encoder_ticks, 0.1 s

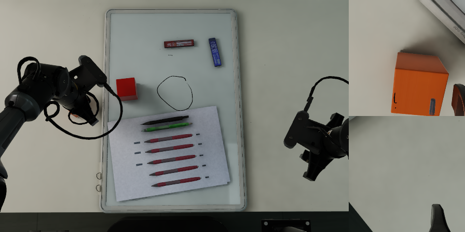R joints -11 84 -42 -1 51 -70, 217 -352 125, 0 -1 -100, 85 -53 1, 39. L joints -13 115 -72 -4 50 38, 358 203 81, 0 -1 -100, -77 -64 0, 4. Camera 164 -17 865, 19 -2 -98, -4 -100 1
1926,3004,1572,2033,2630,1249,39,1902,3353,1225,2004,2622,2483,4

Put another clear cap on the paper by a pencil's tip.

1926,3004,1572,2033,2630,1249,40,1832,3306,1312,2013,2584,2477,0
